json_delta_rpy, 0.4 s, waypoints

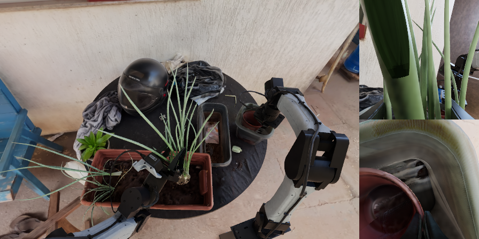R 356 -502 125, 13 -24 -96, -89 -45 0, 4. L 283 -70 287, 57 -73 37, -82 -52 24, 50. Camera 37 -3 800, 55 -17 -82, -30 -95 0

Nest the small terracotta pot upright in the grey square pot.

{"right": {"position": {"x": -5.2, "y": 7.2, "z": -21.5}, "rotation": {"roll": 0.5, "pitch": 1.2, "yaw": -0.5}, "grip": 0.00}, "left": {"position": {"x": 0.1, "y": -0.1, "z": 0.0}, "rotation": {"roll": 0.2, "pitch": 0.1, "yaw": 0.3}, "grip": 0.47}}
